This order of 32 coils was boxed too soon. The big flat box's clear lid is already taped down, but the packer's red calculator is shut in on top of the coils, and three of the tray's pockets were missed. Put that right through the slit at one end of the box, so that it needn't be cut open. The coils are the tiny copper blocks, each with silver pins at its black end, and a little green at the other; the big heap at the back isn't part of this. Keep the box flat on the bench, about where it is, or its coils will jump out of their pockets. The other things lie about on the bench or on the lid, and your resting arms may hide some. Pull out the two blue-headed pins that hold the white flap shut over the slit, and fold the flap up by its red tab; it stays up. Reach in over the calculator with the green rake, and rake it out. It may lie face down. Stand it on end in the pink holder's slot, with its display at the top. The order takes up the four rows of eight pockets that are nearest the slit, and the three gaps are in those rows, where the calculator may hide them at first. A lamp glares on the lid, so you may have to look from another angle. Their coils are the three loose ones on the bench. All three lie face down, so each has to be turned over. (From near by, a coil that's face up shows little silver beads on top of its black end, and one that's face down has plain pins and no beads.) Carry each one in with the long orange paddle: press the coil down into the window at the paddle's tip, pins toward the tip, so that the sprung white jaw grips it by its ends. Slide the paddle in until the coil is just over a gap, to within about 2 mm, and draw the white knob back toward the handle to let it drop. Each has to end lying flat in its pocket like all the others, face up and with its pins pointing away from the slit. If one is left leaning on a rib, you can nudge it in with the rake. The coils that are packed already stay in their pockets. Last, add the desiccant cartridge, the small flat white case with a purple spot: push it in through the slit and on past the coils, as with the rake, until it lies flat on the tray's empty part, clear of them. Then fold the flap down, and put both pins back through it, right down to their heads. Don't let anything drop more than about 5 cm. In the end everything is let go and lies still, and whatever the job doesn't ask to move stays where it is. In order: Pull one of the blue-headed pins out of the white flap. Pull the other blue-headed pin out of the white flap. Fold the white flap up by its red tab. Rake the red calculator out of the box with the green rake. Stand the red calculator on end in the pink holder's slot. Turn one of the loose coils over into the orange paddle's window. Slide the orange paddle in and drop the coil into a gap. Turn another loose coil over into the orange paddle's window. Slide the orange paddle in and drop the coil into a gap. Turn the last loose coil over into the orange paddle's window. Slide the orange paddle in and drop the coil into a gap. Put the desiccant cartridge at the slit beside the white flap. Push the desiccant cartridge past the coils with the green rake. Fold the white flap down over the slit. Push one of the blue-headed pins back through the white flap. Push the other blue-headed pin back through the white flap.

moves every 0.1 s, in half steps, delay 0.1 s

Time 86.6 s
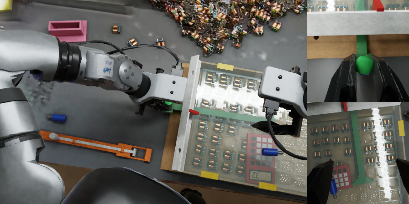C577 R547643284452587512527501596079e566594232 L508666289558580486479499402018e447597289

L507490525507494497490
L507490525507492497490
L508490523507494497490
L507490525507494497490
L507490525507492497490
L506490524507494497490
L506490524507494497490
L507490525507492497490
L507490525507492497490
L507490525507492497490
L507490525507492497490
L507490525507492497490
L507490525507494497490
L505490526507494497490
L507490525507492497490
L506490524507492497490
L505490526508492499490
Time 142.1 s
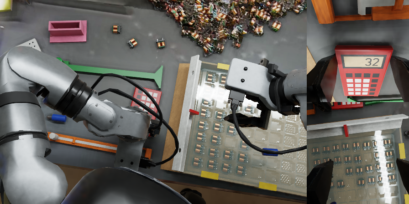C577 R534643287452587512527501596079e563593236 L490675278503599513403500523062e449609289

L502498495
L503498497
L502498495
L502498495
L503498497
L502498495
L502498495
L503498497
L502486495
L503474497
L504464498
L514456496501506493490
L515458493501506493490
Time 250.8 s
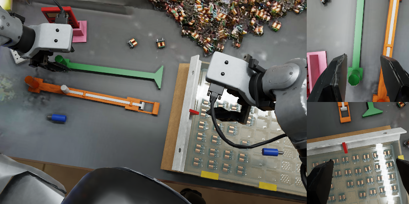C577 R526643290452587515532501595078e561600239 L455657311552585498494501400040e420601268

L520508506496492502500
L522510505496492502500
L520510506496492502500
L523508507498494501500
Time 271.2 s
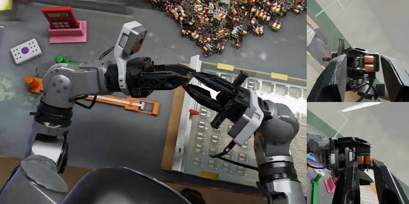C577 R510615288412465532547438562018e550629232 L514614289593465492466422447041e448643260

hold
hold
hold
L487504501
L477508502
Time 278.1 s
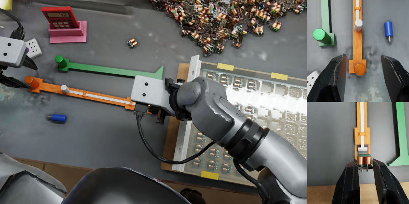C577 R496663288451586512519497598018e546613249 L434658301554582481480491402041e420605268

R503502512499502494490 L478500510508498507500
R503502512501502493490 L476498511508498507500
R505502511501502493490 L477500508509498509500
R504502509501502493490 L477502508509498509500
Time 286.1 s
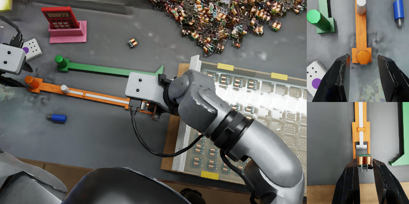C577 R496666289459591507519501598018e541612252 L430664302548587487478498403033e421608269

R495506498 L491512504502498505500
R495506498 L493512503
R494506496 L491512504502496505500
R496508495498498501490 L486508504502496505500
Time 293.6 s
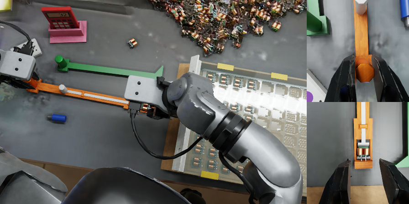C577 R496668289460591508518500598035e541613252 L432670301547587487477497403018e422610269

R502492504 L489492509503496503490
R502492504 L490492511503496503490
R502492504 L490492511505496502490
R502494504 L487492510504496505490
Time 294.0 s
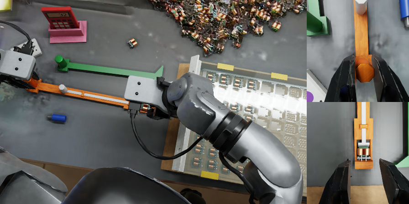C577 R496668289460591507518500598035e541613252 L432670301547587487477497403018e422610269

R502494504 L488492508504496505490
R502494504 L488492508503496503490
R502494504 L486494508503496503490
R502494504 L487494510503496503490
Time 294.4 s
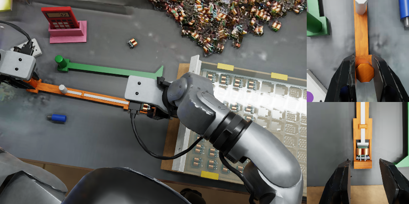C577 R496668289460591508518500598035e541613252 L432670301547587487477497403018e422610269

R499494503 L489492509503496503490
R499496503 L489492509503496503490
L489492509503496503490
L488492508503496503490
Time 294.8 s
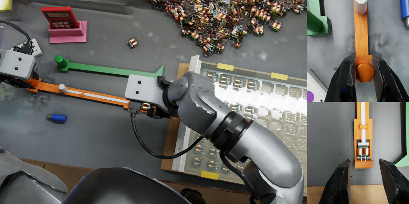C577 R496667289459591508518500598035e541612252 L432670301547587487477497403018e422611269

L489492509503496503490
L489492509505496502490
R506488499499502498540 L489492509506496504490
R512478497499502498540 L489492509505496502490
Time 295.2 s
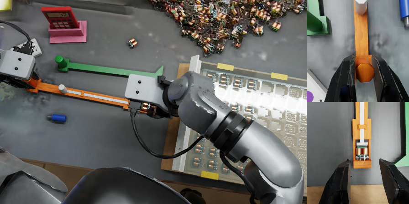C577 R496667289459591508519500598042e541612252 L431670301547587486477497403018e422611269

R515472495499502498530 L491492509503496503490
R513470494498502501511 L490492511503494503490
R513470494 L490492511503496503490
R513470494 L487492510503496503490
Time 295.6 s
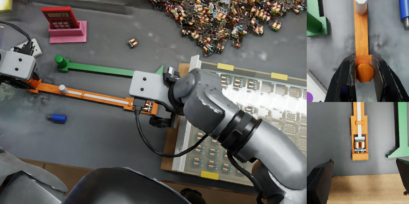C577 R499662289460591508520500598079e544609252 L432670301547587487477497403018e422610269

R512470492499502498500 L487492510504496505490
R512470492 L488494508503496503490
R516474493 L488494508503496503490
R521476493 L486494508503496503490
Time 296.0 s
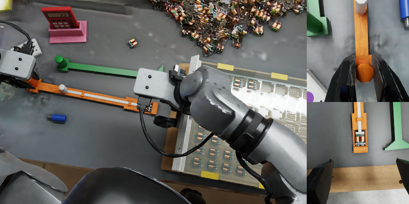C577 R501657288461592508522500598079e546606251 L432670301547587487477497403018e422610269

R521476493500502500500 L489492509504496505490
R521474493 L489492509503496503490
R521474493500502500500 L490492507
R522474495499502498500 L489494509503496503490
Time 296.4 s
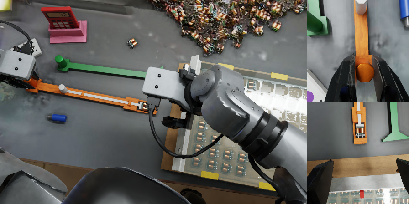C577 R506653287461592509523500597079e550603250 L432670301547587487477497403018e422610269

R520476495 L489492509506496504490
R522478495500502500500 L489492509504496505490
R524480494500504500500 L490490507
R525482493 L492486506
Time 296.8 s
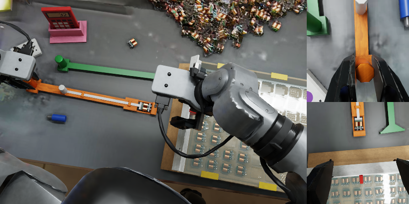C577 R510649286462592509524501597079e553600248 L432670301547587487477497403018e422610269

R527484492 L492482506505498502490
R530486493500502500500 L494482507
R528486494 L495482509504498500490
R528484494500502500500 L495480509505498502490
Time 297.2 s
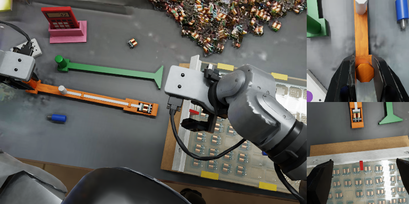C577 R515647285463592509526501597079e556598245 L432668300547587486477497403018e421608268

R528484494 L494482507505496502490
R526486495501502497500 L494482507505496502490
R526492495 L498484510505496502490
R530496493 L498484510505498502490
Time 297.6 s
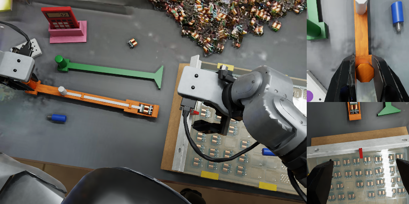C577 R520644284463593509528501596079e559596242 L432667299547587486477497403018e420605267

R532500494 L497484508505498502490
R533506491499502498500 L497486508505498502490
R536508492 L499486507505496502490
R539508493 L499486507505496502490
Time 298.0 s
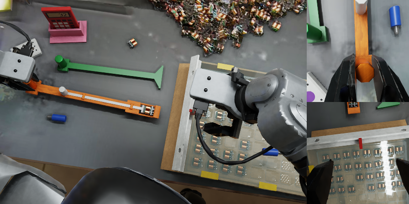C577 R525644282463592509528501596079e561595239 L433666299547587486476498403018e420602267

R538508492499504498500 L499486507505498502490
R536506492 L499486507
R534512493 L499488507
R532520494500502496500e508518483 L500492504
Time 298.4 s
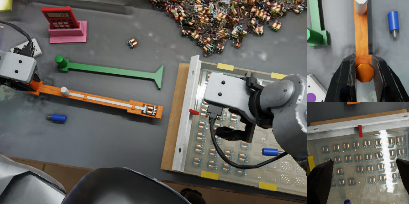C577 R530644281463593509529502596079e564596235 L435664298547587487476498403018e420600267

R533524496e508520483 L502494505
R535520499503504497500 L500494504503496503490
R535516499503504497500 L500494504503496503490
R536520497501506497500 L500494504504496505490
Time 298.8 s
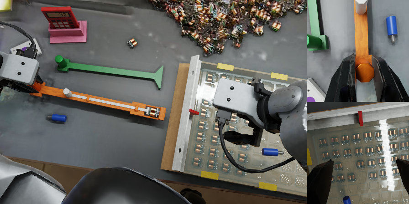C577 R535648279464593509530502596079e565598233 L436664297548587487476499403018e420597267

R533520496 L500494504504498505490
R533522496 L500494504
R525516497 L509496500
R516510497 L514496496
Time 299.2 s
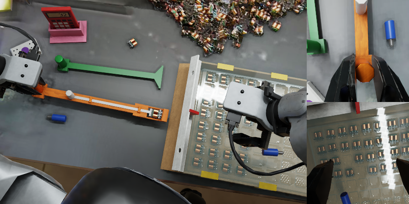C577 R539650279464593510531501595079e566599231 L438664296547587488477499403018e420595267

R510506498 L515496495
R509506496 L517496494
R508506499 L520496495
R508506499 L517498494
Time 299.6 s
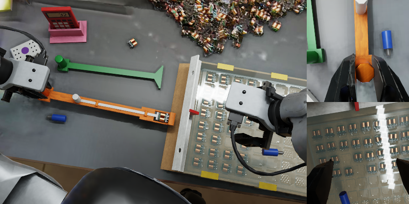C577 R539651279464593511531501595079e566599230 L442663294547587488477499403018e422590268

R510506498 L519498498
R507506497 L519498498
R507506497 L515498500
R507506497 L518498501
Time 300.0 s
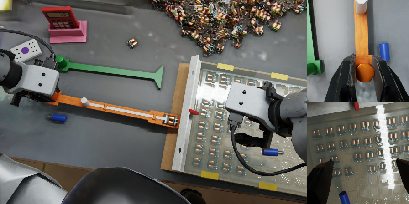C577 R540651279464593511531501595079e566599230 L447663292547587488477499403018e423587269

R508506499 L521498503
R510506498 L516498506
R508504499 L519498507
R505504498 L521496508504500505490
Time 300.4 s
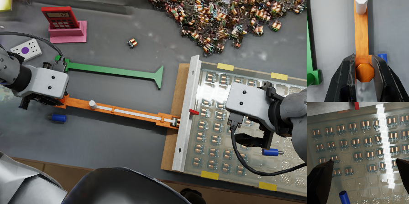C577 R540651279465593511531501595079e566599230 L451663290547587488478498402018e424586269

R505504498 L519496507504502505490
R505504498 L520496506505502502490
R505504498 L523496507505500502490
R506504499 L519496507506500504490
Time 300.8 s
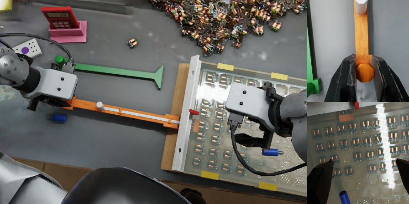C577 R540651279465593510531501595079e566599230 L455663290547588488478498402018e425585269

R506502499 L521496508506502504490e496502495
R504502500 L526496508505502502490e493506494
R504502498 L515500504
L514504496
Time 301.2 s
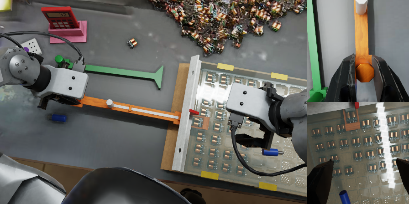C577 R540651279465593510531501595079e566599230 L460663290547588490478500402018e424586269

L522498505504500505490
R504502498 L520496506506500504490
R504502500 L522496510506500504490
L526496508505502502490
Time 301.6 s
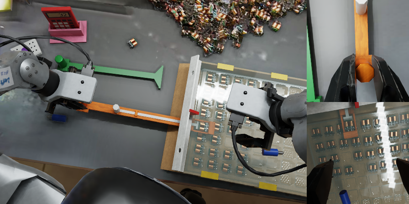C577 R540651279465593510532501595079e566599230 L463663288546588488479498402018e424587269

L522494510507502501490
L521494508508502503490
L524494509508502503490
L523494512507502501490
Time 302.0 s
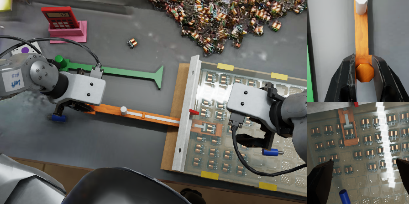C577 R541651279465593511532501595079e566599230 L468663287546588488479498402018e423589269

L520496511506502504490
L524496509506500504490
L522496510508500503490
L518496511508500503490
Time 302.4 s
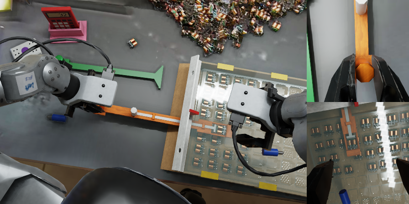C577 R541651279465593510532501595079e566599230 L473663287546588488479498402018e421595269

L520494511508500503490
L520494511507500501490
L518496510506500504490
L515498509506500504490
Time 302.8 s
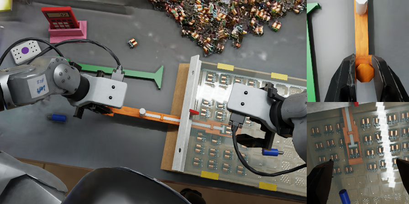C577 R541651279465593510532501595079e566599230 L477662286546588489479499402018e421600270

L517498508506500504490
L509498509506500504490
L509498511505500502490
L509498511505498502490
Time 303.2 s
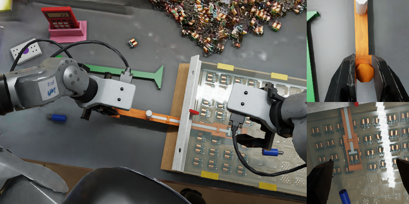C577 R541651279465593510532501595079e566599230 L480663285545589488478498402018e423604271

L514496511507498501490
L512496512507498501490
L509496511507500501490
L506496513507500501490
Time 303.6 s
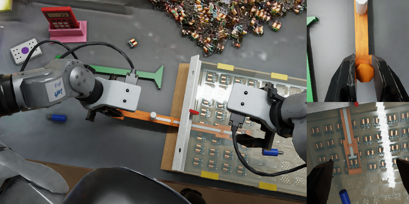C577 R541651279465593510532501595079e566599230 L483663285545589488478497403018e424607272

L506496513507498501490
L508494514506498499490
L512494512506498499490
L513494514506498499490
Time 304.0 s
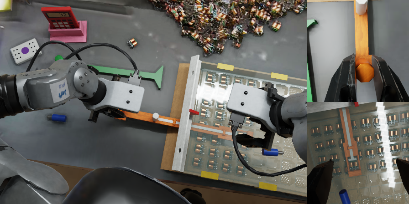C577 R541651279465593510532501595079e566599230 L484663284544589487478497403018e425608273

L512496512507498501490
L508496514507498501490
L508496514507498501490
L509494516507498501490
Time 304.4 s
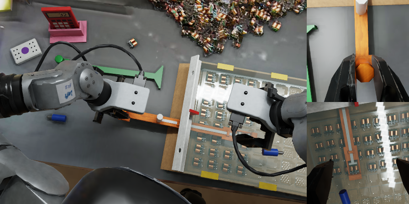C577 R541651279465593510532501595079e566599230 L486663284544589487478497403018e426610275

L511494515509500500490
L508494514509498500490
L504496514507498501490
L503494516506498499490
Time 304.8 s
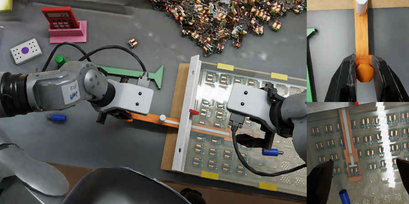C577 R541651279465593510532501595079e566599230 L487663283543590488477497403018e428611276

L503494516506498499490
L503494516508498499490
L501494517508498499490
L501494517508498499490
